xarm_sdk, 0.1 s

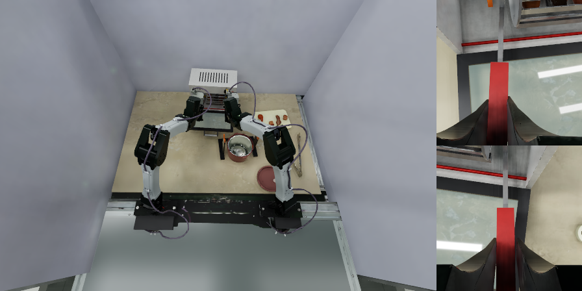R 513 -59 91, 79 7 -61, 9 -100 1, 18. L 520 120 101, 82 -16 -55, -19 -98 0, 18. Camera -156 20 979, 47 -1 -88, 1 -100 2
right.set_servo_cartesian([513.2, -59.0, 91.1, 179.4, -52.2, 5.8])
right.set_gripper_position(175)
left.set_servo_cartesian([520.1, 119.9, 100.5, 180.0, -56.8, -10.6])
left.set_gripper_position(173)

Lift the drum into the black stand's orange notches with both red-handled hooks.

right.set_servo_cartesian([516.1, -57.0, 98.3, 180.2, -52.5, 5.1])
right.set_gripper_position(0)
left.set_servo_cartesian([519.4, 120.7, 88.5, 180.3, -55.7, -11.0])
left.set_gripper_position(0)
